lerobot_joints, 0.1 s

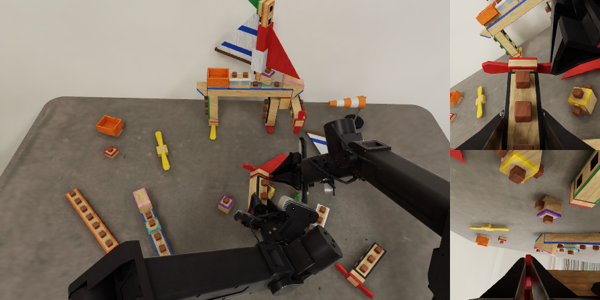R joints 10 109 82 -33 -46 112, 420 -106 128, 19 76 -62, -98 10 -18, 4. L joints -66 124 90 -15 -72 -13, 350 -70 143, 94 21 -27, 2 -83 -56, 31. Camera 6 11 716, 65 0 -76, 2 -100 1
{"right_j1.pos": 10.0, "right_j2.pos": 109.0, "right_j3.pos": 82.0, "right_j4.pos": -33.2, "right_j5.pos": -45.8, "right_j6.pos": 112.4, "right_grip.pos": 5, "left_j1.pos": -66.0, "left_j2.pos": 124.1, "left_j3.pos": 89.8, "left_j4.pos": -15.4, "left_j5.pos": -71.9, "left_j6.pos": -13.4, "left_grip.pos": 35}

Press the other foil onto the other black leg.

{"right_j1.pos": 9.8, "right_j2.pos": 109.5, "right_j3.pos": 82.2, "right_j4.pos": -34.4, "right_j5.pos": -45.8, "right_j6.pos": 112.1, "right_grip.pos": 0, "left_j1.pos": -66.7, "left_j2.pos": 124.3, "left_j3.pos": 89.6, "left_j4.pos": -16.7, "left_j5.pos": -72.0, "left_j6.pos": -13.4, "left_grip.pos": 0}
